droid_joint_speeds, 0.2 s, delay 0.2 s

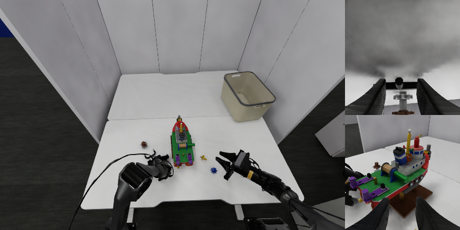R joints -1 68 -20 -70 -50 46, 274 -150 231, 65 72 -23, 74 -67 -1, 31. L joints -38 119 -50 82 42 37, 367 200 18, 60 36 -71, -50 86 2, 35. Camera -45 70 929, 65 0 -76, -3 -100 -3

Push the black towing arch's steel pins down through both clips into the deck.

[0.00, 0.00, 0.00, 0.00, 0.00, 0.00, 0.68, 0.03, 0.04, 0.01, 0.11, -0.04, -0.12, 0.65]
